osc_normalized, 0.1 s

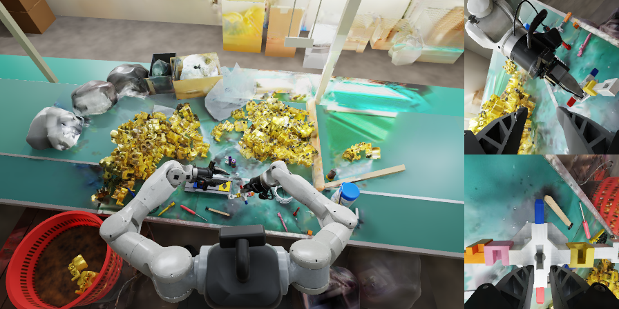R 428 -45 121, 2 65 -76, -33 72 60, 14. L 444 39 245, 7 -88 -48, -59 35 -73, 32. Camera -119 31 1310, 54 -2 -84, -5 -100 -1

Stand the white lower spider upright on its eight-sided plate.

[0.005, -0.020, -0.052, -0.180, 0.008, 0.004, 1.00, 0.077, -0.007, -0.031, 0.065, -0.192, -0.106, 0.20]
